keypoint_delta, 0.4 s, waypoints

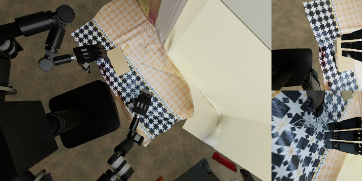R 33 1160 -2, 2 100 5, -86 5 -50, 34, tips -111 -64 132, -108 -110 127, -78 -122 129, -55 -140 123. L -301 1039 225, -31 92 -22, 43 34 83, 114, tips -113 42 144, -161 173 125, -135 195 125, -108 213 118. Camera 1200, 0 100 4, 100 0 0

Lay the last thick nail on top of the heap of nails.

R499508499495500498503499502t500500500i500500500m500500500r500500500 L502499498499500500498500500t500500500i500500500m500500500r500500499
